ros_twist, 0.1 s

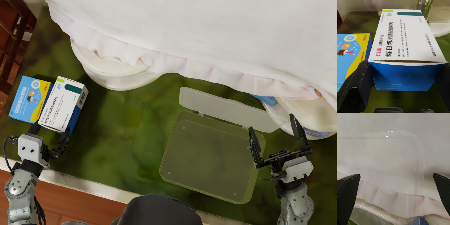R 320 -145 201, 79 55 25, 57 -82 -1, 81. L 209 330 51, 96 -4 -26, -4 -100 1, 63. Camera 109 11 974, 22 7 -97, 29 -96 0

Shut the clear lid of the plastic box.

right_twist: {linear: {x: -0.080, y: 0.079, z: -0.004}, angular: {x: 0.00, y: -0.04, z: 0.02}}
right_gripper: {position: 0.082}
left_twist: {linear: {x: 0.103, y: 0.002, z: -0.005}, angular: {x: -0.02, y: 0.00, z: 0.03}}
left_gripper: {position: 0.053}
